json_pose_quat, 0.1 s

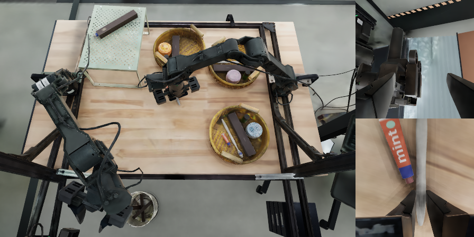R -33 -7 13, 8 0 -100, 36 -93 3, 10. L -514 222 217, -74 31 -60, -37 -93 -2, 56. Camera -438 -11 854, 34 0 -94, 0 -100 0
{"right": {"position": [-0.033, -0.007, 0.013], "rotation": [0.009, 0.982, 0.185, 0.040], "gripper": 0.010}, "left": {"position": [-0.514, 0.222, 0.217], "rotation": [0.092, -0.878, 0.165, 0.439], "gripper": 0.056}}

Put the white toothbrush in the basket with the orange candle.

{"right": {"position": [-0.033, -0.007, 0.024], "rotation": [0.008, 0.982, 0.185, 0.040], "gripper": 0.000}}
